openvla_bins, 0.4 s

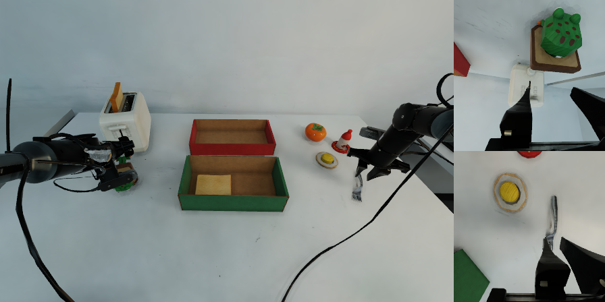R 419 70 583, 2 66 76, 90 32 -31, 25. L -338 6 551, -37 0 93, -88 34 -34, 77. Camera 512, 2 -73 -68

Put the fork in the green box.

138 140 145 128 130 128 90 128 128 128 128 128 128 199
